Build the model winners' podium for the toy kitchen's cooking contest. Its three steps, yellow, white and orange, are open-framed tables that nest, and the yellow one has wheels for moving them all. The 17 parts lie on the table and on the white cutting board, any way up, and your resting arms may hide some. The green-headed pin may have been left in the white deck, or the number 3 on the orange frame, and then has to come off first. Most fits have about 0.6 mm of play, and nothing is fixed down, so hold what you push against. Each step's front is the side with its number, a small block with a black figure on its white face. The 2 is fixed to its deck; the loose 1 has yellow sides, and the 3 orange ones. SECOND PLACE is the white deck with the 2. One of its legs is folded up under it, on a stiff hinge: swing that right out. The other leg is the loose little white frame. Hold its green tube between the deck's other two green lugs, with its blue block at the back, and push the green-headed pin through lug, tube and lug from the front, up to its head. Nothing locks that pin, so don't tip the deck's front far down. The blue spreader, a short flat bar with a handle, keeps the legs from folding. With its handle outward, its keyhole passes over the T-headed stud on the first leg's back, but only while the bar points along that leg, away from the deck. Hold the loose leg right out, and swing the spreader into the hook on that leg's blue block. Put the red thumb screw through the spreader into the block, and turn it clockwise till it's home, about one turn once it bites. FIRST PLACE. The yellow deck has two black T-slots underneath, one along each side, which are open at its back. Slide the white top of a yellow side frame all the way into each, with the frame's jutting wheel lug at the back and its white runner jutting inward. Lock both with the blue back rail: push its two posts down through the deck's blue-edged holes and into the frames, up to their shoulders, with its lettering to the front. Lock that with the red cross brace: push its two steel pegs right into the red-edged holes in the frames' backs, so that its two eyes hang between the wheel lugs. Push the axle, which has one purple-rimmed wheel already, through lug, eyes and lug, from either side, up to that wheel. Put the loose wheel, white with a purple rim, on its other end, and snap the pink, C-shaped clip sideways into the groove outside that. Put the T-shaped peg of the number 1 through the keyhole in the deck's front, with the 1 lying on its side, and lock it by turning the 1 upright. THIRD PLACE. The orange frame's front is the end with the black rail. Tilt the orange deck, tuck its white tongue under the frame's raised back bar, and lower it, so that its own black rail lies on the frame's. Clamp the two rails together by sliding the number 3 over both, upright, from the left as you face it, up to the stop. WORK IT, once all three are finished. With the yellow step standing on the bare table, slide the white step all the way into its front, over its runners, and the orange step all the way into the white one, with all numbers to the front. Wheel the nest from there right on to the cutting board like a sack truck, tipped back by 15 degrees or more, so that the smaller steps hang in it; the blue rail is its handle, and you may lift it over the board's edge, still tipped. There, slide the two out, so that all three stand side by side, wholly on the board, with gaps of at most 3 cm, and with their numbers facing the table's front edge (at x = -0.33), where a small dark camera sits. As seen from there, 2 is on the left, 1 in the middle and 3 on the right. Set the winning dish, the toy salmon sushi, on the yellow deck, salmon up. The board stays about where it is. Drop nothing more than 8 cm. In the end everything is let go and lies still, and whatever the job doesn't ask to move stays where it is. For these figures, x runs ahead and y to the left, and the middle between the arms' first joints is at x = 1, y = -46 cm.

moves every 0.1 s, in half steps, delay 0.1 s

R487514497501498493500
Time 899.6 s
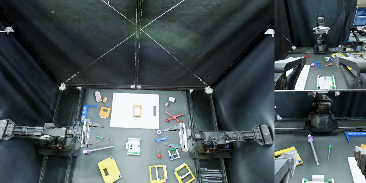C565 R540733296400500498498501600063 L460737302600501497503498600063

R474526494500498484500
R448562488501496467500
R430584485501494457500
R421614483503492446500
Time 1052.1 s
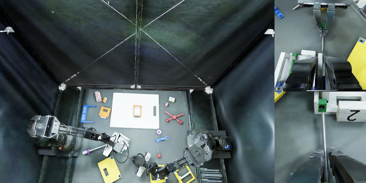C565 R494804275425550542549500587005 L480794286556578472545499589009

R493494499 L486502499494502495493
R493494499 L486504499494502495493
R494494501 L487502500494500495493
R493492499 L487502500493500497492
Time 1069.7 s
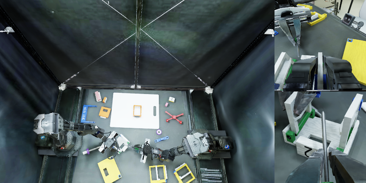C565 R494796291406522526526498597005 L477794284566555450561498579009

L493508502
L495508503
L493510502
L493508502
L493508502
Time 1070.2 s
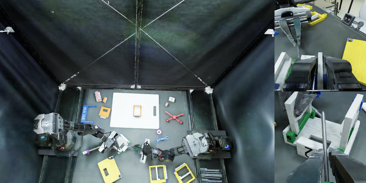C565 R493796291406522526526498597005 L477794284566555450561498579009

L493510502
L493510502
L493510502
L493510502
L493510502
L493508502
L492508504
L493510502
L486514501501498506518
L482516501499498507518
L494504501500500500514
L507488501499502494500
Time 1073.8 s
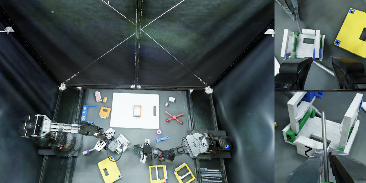C565 R493796290406522526526498597005 L464790293532592476560500580036

L510490498
L510492498
L508492496
L508492496
L508492496
L508492496
L508492496
L510490498
L505494497
L504496498
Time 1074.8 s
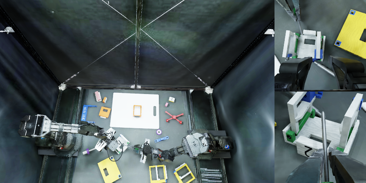C565 R493796290406522526526498597005 L465790293533591476560500580036

L503496497
L503496497
L504496498
L503496497
L503496497
L503496497
L503496497
L503496497
L503496497
L504496498
L503496497
L503498497
L503496497
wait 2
L505502497497502500500
L509506495493504502500
L511518496491502505500
L514524499488500508500
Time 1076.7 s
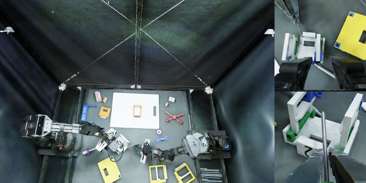C565 R493796290406522526526498597005 L466790292532591473561502579036

L505528497492500509500
L495530493497500507500
L493522492
L494516495
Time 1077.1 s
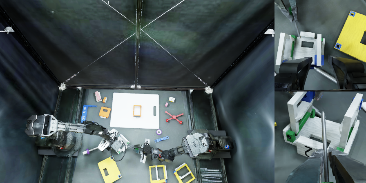C565 R493796290406522526526498597005 L468794292528591470560507579036

L491512495499502502465
L489510494497502503465
L488510496499502504478
L487508497499502504481
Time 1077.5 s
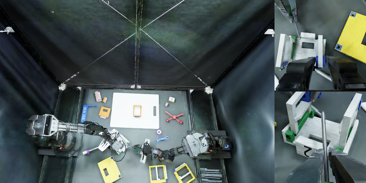C565 R493796290406522526526498597005 L468795291529591470560507579020

L488510498499502504481
L490508497500502503481
L488510498
L487510497
L488508496
L487508497
L494504501
L499500504500500500490
L502500504
L499502502
hold
hold
hold
L497502503
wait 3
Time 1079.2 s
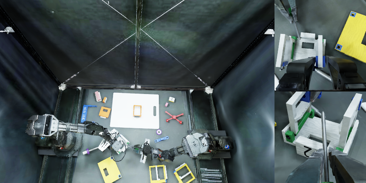C565 R493796290406522526526498597005 L468795291529591470561507579020

L495504503
L490506502498498499490
L489508501498498496490
L489510501499498494490
L489514501499500494490
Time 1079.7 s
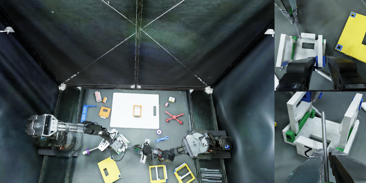C565 R493796290406522526526498597005 L468795292532590469561506579020

L487516500499500494490
L486518501499500494490
L487520500499500494490
L484522500501500496490
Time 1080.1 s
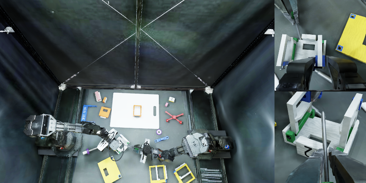C565 R493796290406522526526498597005 L468795292537587468561503579020

L486522499501500496490
L484522500
L486522499
L492516501500500503490
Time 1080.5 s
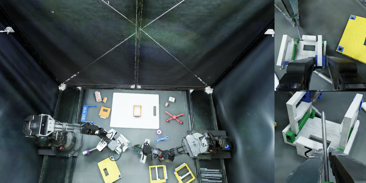C565 R493796290406522526526498597005 L469795291542585468561500579020

L497510500
L494508501
L493508502
L493506502
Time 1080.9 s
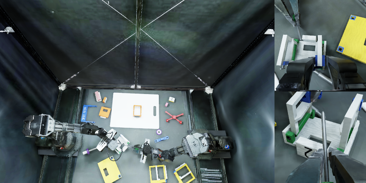C565 R493796290406522526526498597005 L469795291542585468561499579020

L493504502
L492506501
L494504501
L492508501
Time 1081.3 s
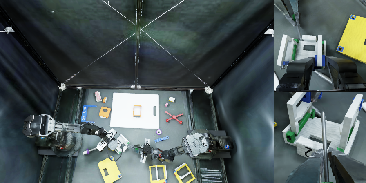C565 R493796290406522526526498597005 L469795291541585468562500579020

L488512498
L490512500
L488512498
L488512498
L490512500
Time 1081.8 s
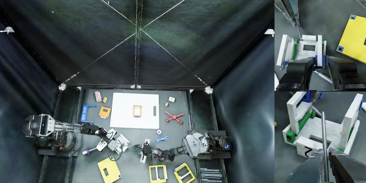C565 R493796290406522526526498597005 L469795291541585468562500579020

L488512498
L490512500
L487512500
L488512498
L488512498
L487514500
L488512498
L488512498
L490512500
L488512498
L487512500
L488512498
L485518496
L482524493499502507490
L486524499501500506490
L490526502499500504490
L490530502
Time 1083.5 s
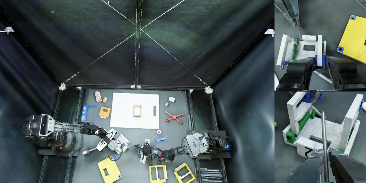C565 R493796290406522526526498597005 L469795291542585468561499579020

L489534501
L484536500501498506490
L482540501501500508490
L480538499501500508490
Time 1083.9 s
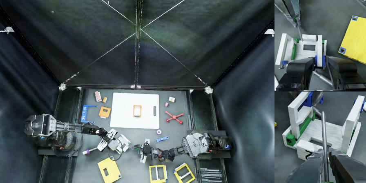C565 R493796290406522526526498597005 L470796292544584467561499579020

L480536499501500508490
L481532498501500508490
L480534499501500508490
L486522499502502507490
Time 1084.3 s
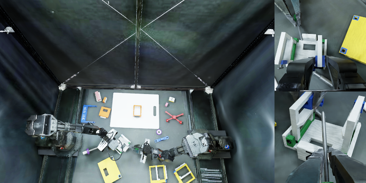C565 R493796290406522526526498597005 L470797292545583467561498579020

L493510499501502506490
L492502501503502505490
L490496500501502506490
L488494498
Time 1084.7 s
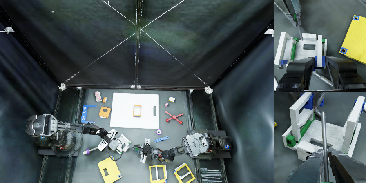C565 R493796290406522526526498597005 L470797292544584468561499579020

L493488499
L496490499
L501490498
L500496500
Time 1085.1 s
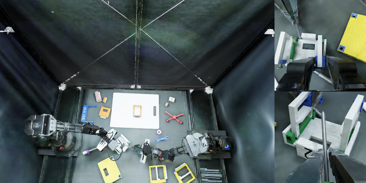C565 R493796290406522526526498597005 L469797292541585467562500579020

L498500499500500500490
hold
hold
L497500497
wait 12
L495502496
L489502494503502500490
L489500494503502497490
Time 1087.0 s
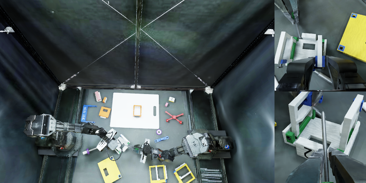C565 R493796290406522526526498597005 L468797292542585468562500579020

L493500492
L498496496501502496490
L498498496502504494490
L504496498501504496490
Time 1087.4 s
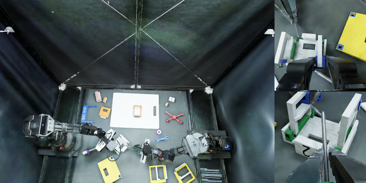C565 R493796290406522526526498597005 L467796291543584469562497578020

L512494502501504496490
L510496500500506497490
L508496499498506499490
L509496502498506499490
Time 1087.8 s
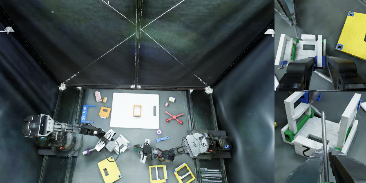C565 R493796290406522526526498597005 L467796291544584468564495576020

L509498502498506499490
L509498502500506500490
L507500501500506500490
L507500501500506500490
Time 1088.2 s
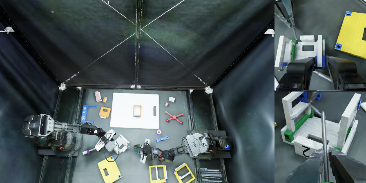C565 R493796290406522526526498597005 L467796291543584466568495573020

L509500502
L509500502
L509498502
L504502501
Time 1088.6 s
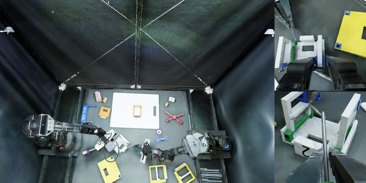C565 R493796290406522526526498597005 L467796291542584465569495572020

L504502501
L504502501
L506502502
L503502503
L503502503
L503502503
L503502503
L504502501
L503502503
L504502501
L504502501
L503502503
L504502501
L503502503
R496496499502506501497 L503502503
R493492499504512501497 L504502501
